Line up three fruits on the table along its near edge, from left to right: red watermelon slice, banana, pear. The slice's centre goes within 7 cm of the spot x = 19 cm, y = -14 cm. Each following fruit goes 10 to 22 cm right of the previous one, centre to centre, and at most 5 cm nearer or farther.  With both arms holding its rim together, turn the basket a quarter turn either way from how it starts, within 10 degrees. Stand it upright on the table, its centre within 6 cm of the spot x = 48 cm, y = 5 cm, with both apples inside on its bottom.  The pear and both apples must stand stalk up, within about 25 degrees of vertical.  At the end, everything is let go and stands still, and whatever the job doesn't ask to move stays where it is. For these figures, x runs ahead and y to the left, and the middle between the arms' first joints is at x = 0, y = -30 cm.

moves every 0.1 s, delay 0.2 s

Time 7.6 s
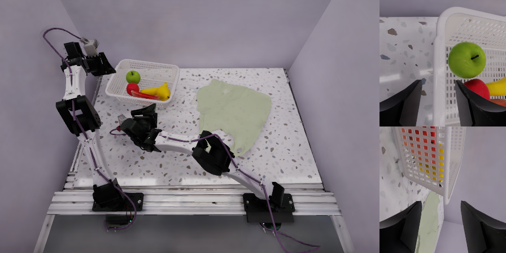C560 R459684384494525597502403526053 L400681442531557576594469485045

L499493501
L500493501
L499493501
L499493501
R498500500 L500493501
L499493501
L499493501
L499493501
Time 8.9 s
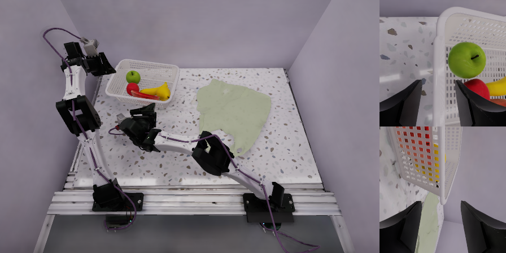C560 R458683384495524597504403524053 L400681442531557576594469485045

R502502509499501499500 L502501499
R504503518499502499500 L505510498501500500500
R506504525499503499500 L507516496
R509508529499503497500 L507508499
R513510530498503496500 L507495503505500501500
R512510527498502496500 L506485506507500502500
R509509521497500496500 L507481507507501502500
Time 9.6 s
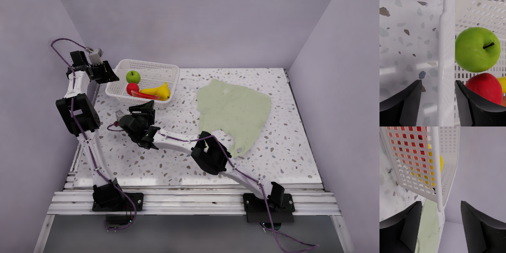C560 R457683388496522597507403522053 L401693439533561572593466487045

R506507517497499497500 L508482506506501502500
R503506514497498498500 L508483505505501502500
R503506513497498498500 L508484503504501502500
R503507511497498498500 L507484502504500502500
R503507509497498497500 L506483502503500502500
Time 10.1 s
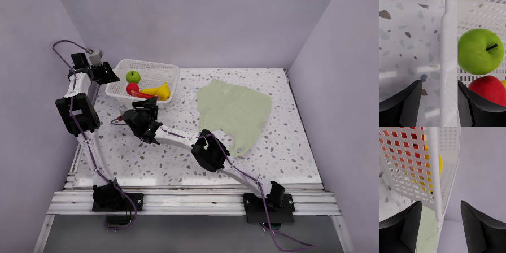C560 R460684394499522598506403522053 L401693440532558575593467486045

R503506507497498498500 L506483502503500502500
R502505506497498498500 L505482503503500502500
R502505506497498498500 L506482503503500502500
R503505506498498498500 L506482503503500502500
R502505506498498498500 L506482503503500502500
